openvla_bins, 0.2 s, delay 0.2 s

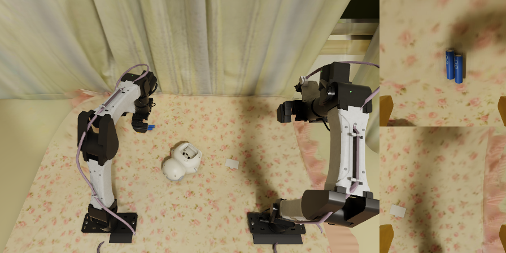R 358 -37 727, -1 12 99, 100 -2 1, 94. L -203 -31 961, -12 49 87, 6 -87 49, 94. Camera 877, -1 -57 -82

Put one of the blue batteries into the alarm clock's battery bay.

128 128 128 128 128 128 255 129 131 133 126 129 127 255
